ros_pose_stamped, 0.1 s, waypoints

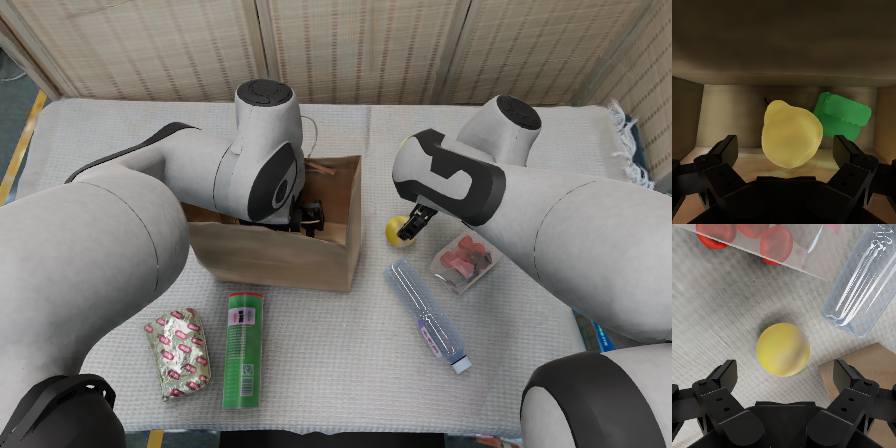R 568 -163 89, -7 28 -96, -83 52 21, 85. L 519 82 124, -19 1 -98, 7 100 0, 85. Camera 209 -13 906, 39 0 -92, 1 -100 1
right_pose: {position: {x: 0.5681, y: -0.1632, z: 0.0893}, orientation: {x: -0.470, y: 0.870, z: 0.143, w: 0.038}}
right_gripper: {position: 0.0849}
left_pose: {position: {x: 0.5193, y: 0.0818, z: 0.1241}, orientation: {x: -0.037, y: -0.995, z: -0.003, w: 0.097}}
left_gripper: {position: 0.0848}

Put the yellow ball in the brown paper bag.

right_pose: {position: {x: 0.5685, y: -0.1633, z: 0.0893}, orientation: {x: -0.477, y: 0.866, z: 0.142, w: 0.037}}
left_pose: {position: {x: 0.5169, y: 0.0820, z: 0.1240}, orientation: {x: -0.032, y: -0.994, z: -0.007, w: 0.100}}
left_gripper: {position: 0.0849}
